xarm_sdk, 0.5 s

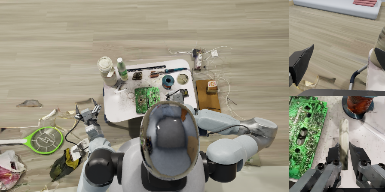R 396 -94 297, 55 16 -82, 29 -96 0, 16. L 339 394 438, 88 40 -26, 42 -91 0, 92. Camera -11 53 1513, 33 0 -94, -2 -100 -1
right.set_servo_cartesian([395.7, -94.4, 297.5, 179.7, -35.3, 17.0])
right.set_gripper_position(148)
left.set_servo_cartesian([339.2, 394.0, 438.1, 179.2, -74.9, 25.5])
left.set_gripper_position(850)

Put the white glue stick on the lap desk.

right.set_servo_cartesian([394.5, -91.1, 265.0, 179.6, -35.0, 17.3])
right.set_gripper_position(0)
left.set_servo_cartesian([339.2, 394.3, 437.8, 179.3, -74.9, 25.3])
